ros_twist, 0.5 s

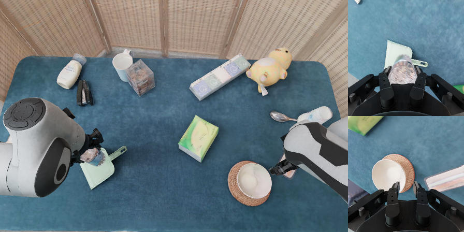R 378 -352 109, -14 21 -97, 52 -81 -26, 32. L 374 259 153, 0 0 -100, 72 -70 0, 52. Camera 246 -8 838, 37 1 -93, 7 -100 1

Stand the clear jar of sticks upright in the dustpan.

right_twist: {linear: {x: 0.000, y: 0.000, z: 0.001}, angular: {x: 0.00, y: 0.00, z: 0.00}}
right_gripper: {position: 0.032}
left_twist: {linear: {x: -0.018, y: 0.013, z: -0.016}, angular: {x: 0.01, y: -0.01, z: 0.03}}
left_gripper: {position: 0.012}
